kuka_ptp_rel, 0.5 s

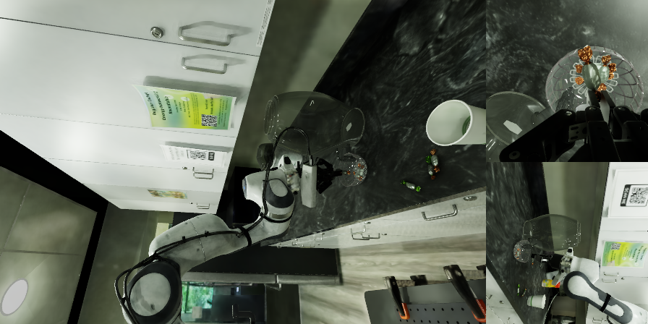R joints -3 13 8 -138 -19 165 -21, 551 58 104, 24 -3 -97, -64 74 -18, 10. Camera 131 -597 552, 54 83 -13, 0 -16 -99

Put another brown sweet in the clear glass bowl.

PTP_REL {A1 5.45, A2 6.59, A3 -4.50, A4 2.67, A5 -4.13, A6 3.82, A7 6.08}
GRIP(0.2)
